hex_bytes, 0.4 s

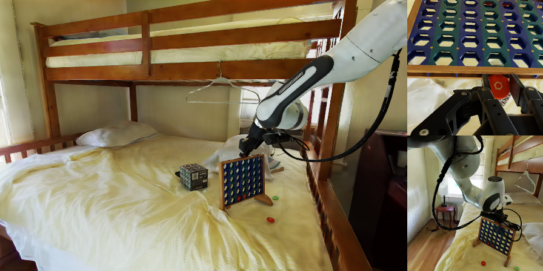R 188 263 855, -31 88 37, -80 -3 -59, 31. Camera 522, 0 21 98, 100 -2 0

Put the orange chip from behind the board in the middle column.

8017FA80A800800800FFE
